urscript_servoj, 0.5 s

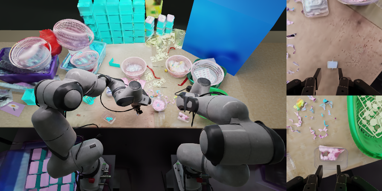R joints -8 -19 4 -164 3 145 12, 350 -331 129, 0 0 -100, -34 -94 0, 31. L joints 27 26 -57 -140 43 147 -8, 389 35 48, 0 0 -100, -85 -53 -1, 36. Camera -142 -14 1146, 52 0 -85, 0 -100 0
servoj([-0.1438, -0.3263, 0.0773, -2.8645, 0.0568, 2.5362, 0.2109]) # right
rq_move(165) # right
servoj([0.4689, 0.4507, -0.9934, -2.4399, 0.7558, 2.5645, -0.1439]) # left
rq_move(151) # left

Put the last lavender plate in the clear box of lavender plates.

rq_move(167) # right
servoj([0.4623, 0.4435, -0.9922, -2.4475, 0.7370, 2.5725, -0.1375]) # left
rq_move(152) # left
